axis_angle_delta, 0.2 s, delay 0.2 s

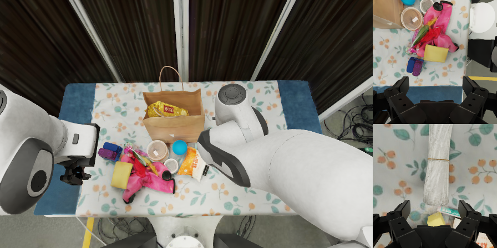R 473 -168 106, 1 -12 -99, -100 10 -2, 76. L 331 252 316, 2 -1 -100, -100 -1 -2, 85. Camera 199 -32 896, 38 3 -92, 1 -100 -3

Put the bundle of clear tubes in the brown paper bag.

right position: 0.0 0.0 -1.3; rotation: 0.39 0.21 -0.90 3.7; gripper: 7.6
